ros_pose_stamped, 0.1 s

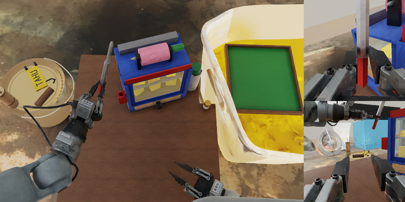R 231 15 140, 48 87 14, 87 -48 0, 33. L 464 246 237, 95 -30 -12, -31 -93 -21, 16. Camera 94 79 969, 40 1 -92, 4 -100 0
right_pose: {position: {x: 0.2309, y: 0.0148, z: 0.1395}, orientation: {x: -0.564, y: -0.333, z: -0.652, w: 0.383}}
right_gripper: {position: 0.0333}
left_pose: {position: {x: 0.4641, y: 0.2460, z: 0.2369}, orientation: {x: 0.723, y: -0.189, z: 0.664, w: 0.031}}
left_gripper: {position: 0.0159}

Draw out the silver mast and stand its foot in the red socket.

right_pose: {position: {x: 0.2309, y: 0.0148, z: 0.1396}, orientation: {x: -0.564, y: -0.333, z: -0.652, w: 0.383}}
right_gripper: {position: 0.0340}
left_pose: {position: {x: 0.4590, y: 0.2315, z: 0.2288}, orientation: {x: 0.678, y: -0.157, z: 0.711, w: 0.101}}
left_gripper: {position: 0.0000}
